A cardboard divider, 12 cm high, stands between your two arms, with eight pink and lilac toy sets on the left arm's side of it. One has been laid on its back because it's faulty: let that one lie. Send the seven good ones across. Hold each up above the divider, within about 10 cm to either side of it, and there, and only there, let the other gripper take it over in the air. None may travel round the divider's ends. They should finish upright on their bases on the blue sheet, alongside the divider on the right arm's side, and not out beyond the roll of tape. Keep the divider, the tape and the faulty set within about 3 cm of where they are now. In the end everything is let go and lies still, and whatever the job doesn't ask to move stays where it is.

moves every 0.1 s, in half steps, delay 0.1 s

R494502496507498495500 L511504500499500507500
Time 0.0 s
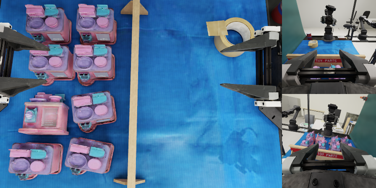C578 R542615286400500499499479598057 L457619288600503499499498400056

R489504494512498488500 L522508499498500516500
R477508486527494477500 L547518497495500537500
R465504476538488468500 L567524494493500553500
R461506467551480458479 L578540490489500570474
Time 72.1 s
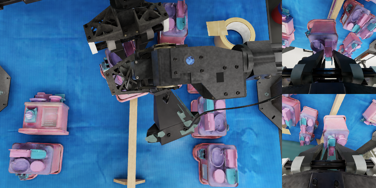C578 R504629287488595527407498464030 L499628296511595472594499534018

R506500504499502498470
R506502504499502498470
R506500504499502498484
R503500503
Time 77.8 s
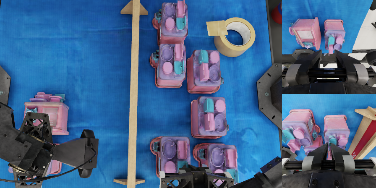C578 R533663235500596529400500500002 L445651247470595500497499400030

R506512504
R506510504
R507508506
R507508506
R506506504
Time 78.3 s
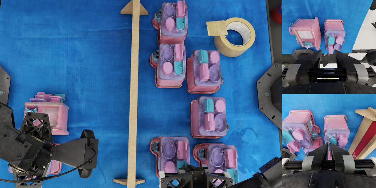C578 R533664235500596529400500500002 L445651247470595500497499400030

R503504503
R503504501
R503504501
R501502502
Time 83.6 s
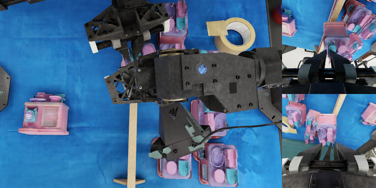C578 R507619282492596528406501466035 L499628296509595471594501533002

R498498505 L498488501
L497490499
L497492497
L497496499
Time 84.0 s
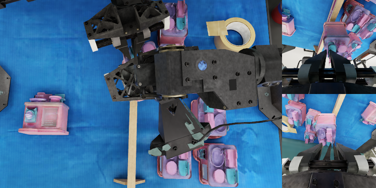C578 R506619282492596528406501467035 L499627297510595471594500534002

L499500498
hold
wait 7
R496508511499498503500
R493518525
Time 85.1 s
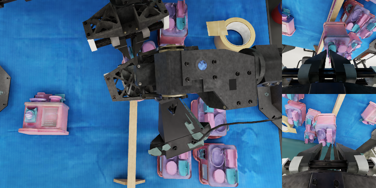C578 R506619283491596527406501466035 L499626296510595471594500534002

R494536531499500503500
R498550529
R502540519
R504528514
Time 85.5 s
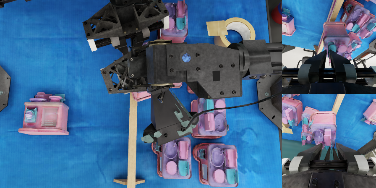C578 R504630288491596527406501466035 L499626296510595471594500534002

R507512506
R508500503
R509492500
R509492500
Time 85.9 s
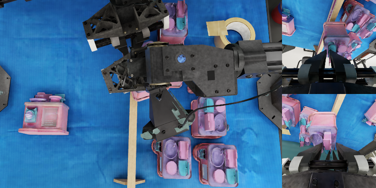C578 R503631288490596527406500465035 L499626296510595471594500534002

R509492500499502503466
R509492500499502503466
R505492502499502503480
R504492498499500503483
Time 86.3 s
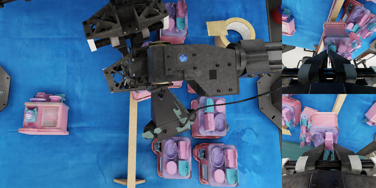C578 R504631288490596527406500465018 L499626296510595471594500534002

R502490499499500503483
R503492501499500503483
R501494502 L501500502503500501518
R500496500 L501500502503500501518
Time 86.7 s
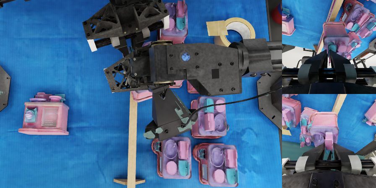C578 R504631288489596526406499466018 L499626296511595471594499534012

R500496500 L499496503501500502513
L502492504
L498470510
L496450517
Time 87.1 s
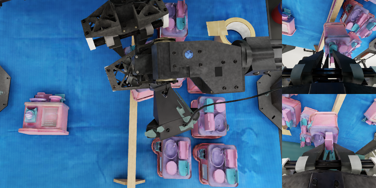C578 R505630289489596526406498466018 L498623297511595472594499533019

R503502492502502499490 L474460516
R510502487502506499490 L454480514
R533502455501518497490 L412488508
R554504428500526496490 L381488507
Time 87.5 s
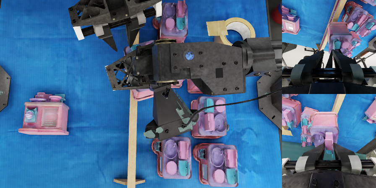C578 R508630286491596528403498475018 L487617298510595472594500533019

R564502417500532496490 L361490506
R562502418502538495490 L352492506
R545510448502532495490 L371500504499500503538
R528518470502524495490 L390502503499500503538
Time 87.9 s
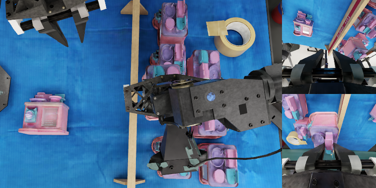C578 R516630274498596529400500494018 L465613299512595472594498534032

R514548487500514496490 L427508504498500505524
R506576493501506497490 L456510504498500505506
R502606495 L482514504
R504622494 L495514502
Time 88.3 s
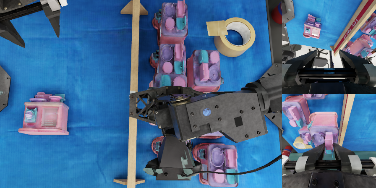C578 R517643274500595530400500501018 L455612299513595473594497534056

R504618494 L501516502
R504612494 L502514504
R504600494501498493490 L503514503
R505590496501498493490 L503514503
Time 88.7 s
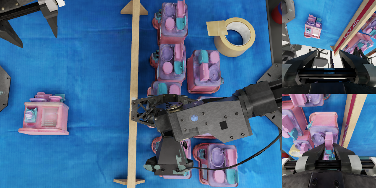C578 R517658273499596529400498501018 L455613299512595473594498533056

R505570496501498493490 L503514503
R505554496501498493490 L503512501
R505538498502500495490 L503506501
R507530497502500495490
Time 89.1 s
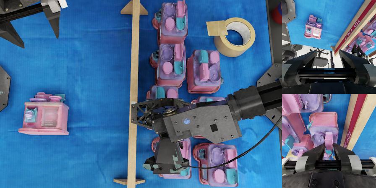C578 R517663273498596529400498500018 L455614299510595472594500533056

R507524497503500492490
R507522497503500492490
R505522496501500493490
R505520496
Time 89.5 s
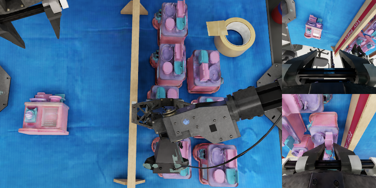C578 R518664273500596530400500501018 L455614299510595472594500533056

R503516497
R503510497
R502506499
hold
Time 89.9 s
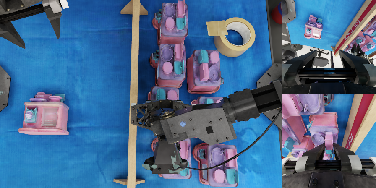C578 R518666273501596530400501500018 L455614299510595472594500533056

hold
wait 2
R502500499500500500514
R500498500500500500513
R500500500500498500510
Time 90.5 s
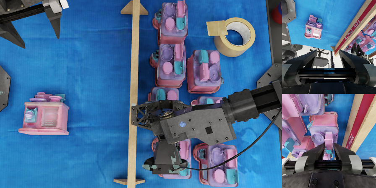C578 R518666273501596530400501501030 L455614299510595472594500533056

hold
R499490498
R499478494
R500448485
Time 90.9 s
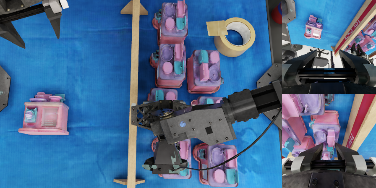C578 R519665273503595530400503501030 L455614299510595472594500533056

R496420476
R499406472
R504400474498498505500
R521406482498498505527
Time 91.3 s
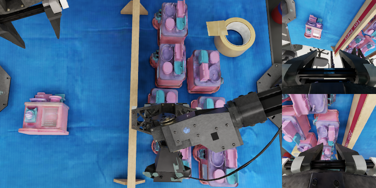C578 R520653269504595531400504501036 L455614299510595472594500533056

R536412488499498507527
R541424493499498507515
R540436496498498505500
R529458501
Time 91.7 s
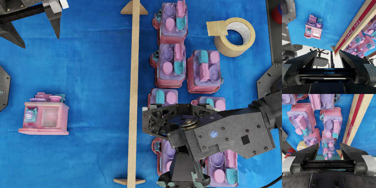C578 R525642267502595531400502500056 L455614299510595472594500533056

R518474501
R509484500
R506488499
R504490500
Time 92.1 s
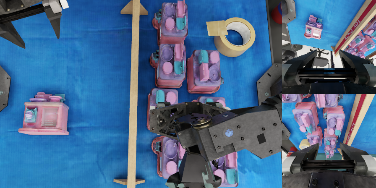C578 R527640268502595531400502500056 L455614299510595472594500533056

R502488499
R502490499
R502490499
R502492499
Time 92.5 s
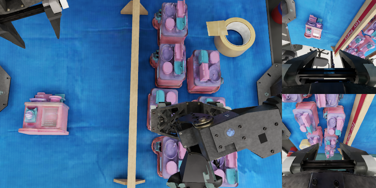C578 R528640268502595530400502500056 L455614299510595472594500533056

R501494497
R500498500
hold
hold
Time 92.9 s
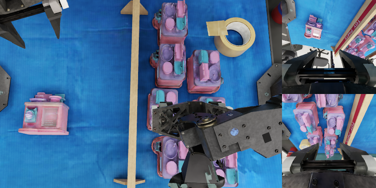C578 R528639267501595530400501500056 L455614299510595472594500533056

hold
hold
hold
hold
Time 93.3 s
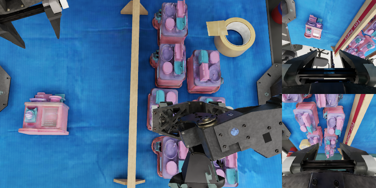C578 R528639267501595530400501500056 L455614299510595472594500533056

hold
hold
hold
hold
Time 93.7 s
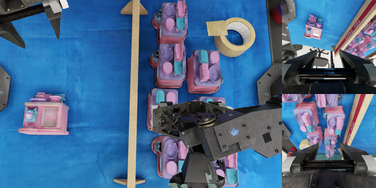C578 R528639267501595530400501500056 L455614299510595472594500533056

hold
hold
hold
hold
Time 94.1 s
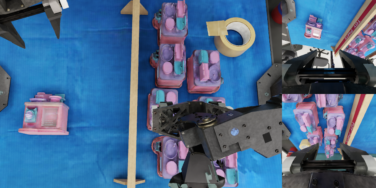C578 R528639267501595530400501500056 L455614299510595472594500533056

done
